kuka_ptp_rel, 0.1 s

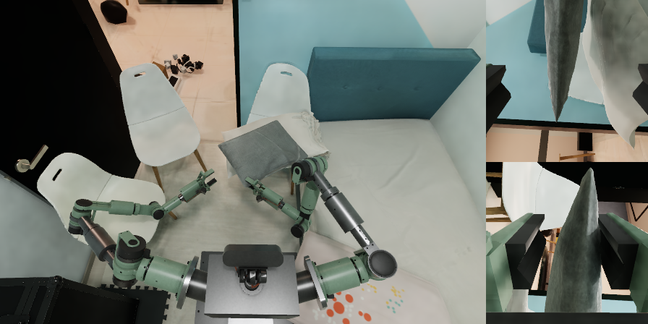R joints 10 103 -56 -116 -19 101 60, 454 6 229, 63 77 -4, 0 5 100, 34. L joints 37 33 7 -112 82 45 -61, 500 181 223, 64 -77 2, -4 -5 -100, 75. Camera -170 21 1353, 55 1 -83, 1 -100 -1

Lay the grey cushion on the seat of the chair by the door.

R: PTP_REL {A1 -0.38, A2 -1.56, A3 0.61, A4 0.38, A5 -2.52, A6 -1.82, A7 -0.87}
R: GRIP(0.0)
L: PTP_REL {A1 -0.76, A2 -0.27, A3 0.24, A4 0.25, A5 1.72, A6 -1.13, A7 -1.20}
